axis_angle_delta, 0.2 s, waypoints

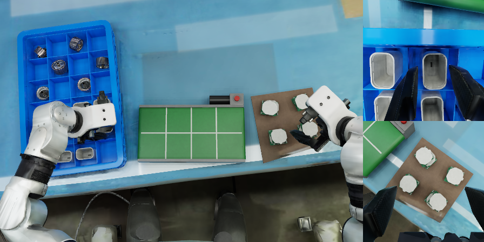R 312 -255 119, 35 36 -86, 71 -70 -1, 85. L 298 208 49, 5 -34 -94, -98 -18 1, 37. Camera 159 -10 859, 19 4 -98, 2 -100 -3

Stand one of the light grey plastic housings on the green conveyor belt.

right position: 0.0 0.0 0.0; rotation: 0.06 -0.25 -0.97 0.1
left position: -0.1 0.1 -0.2; rotation: 0.62 0.24 -0.74 0.7; gripper: 3.6
